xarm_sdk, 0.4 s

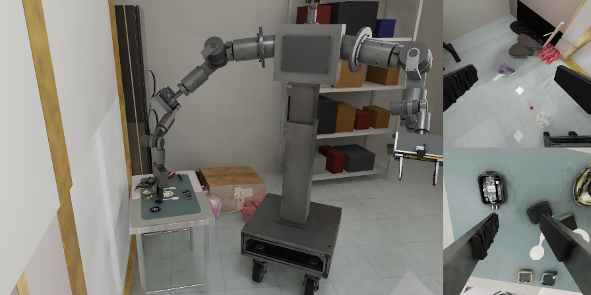R 516 -636 62, 8 -4 -100, -67 -74 -3, 51. L 621 521 438, 72 0 -69, -1 -100 -1, 96. Base. Camera 1843 350 930, -85 -40 -34, -42 91 0
right.set_servo_cartesian([515.6, -635.9, 62.4, -178.5, -5.0, -42.2])
right.set_gripper_position(455)
left.set_servo_cartesian([620.7, 521.2, 438.2, -178.9, -46.0, -1.5])
left.set_gripper_position(849)
base.move(0.0, 0.0, 0.0)

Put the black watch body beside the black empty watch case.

right.set_servo_cartesian([534.1, -634.0, 60.5, -179.2, -3.2, -41.4])
right.set_gripper_position(457)
left.set_servo_cartesian([620.7, 521.4, 438.1, -179.0, -46.0, -1.5])
